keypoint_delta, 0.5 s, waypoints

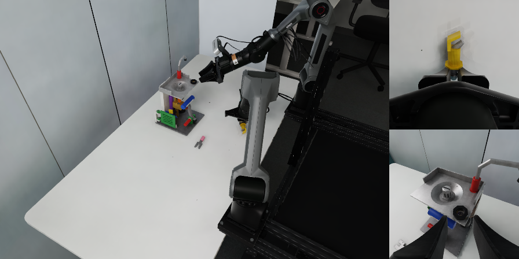R 33 647 997, -88 48 1, 0 -1 100, 34. L 205 828 930, -2 94 35, -100 0 -3, 10. Camera 851, 0 69 73, 100 0 0

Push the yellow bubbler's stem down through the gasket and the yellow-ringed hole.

R500500500500500505500500496 L412451400524512460496506480
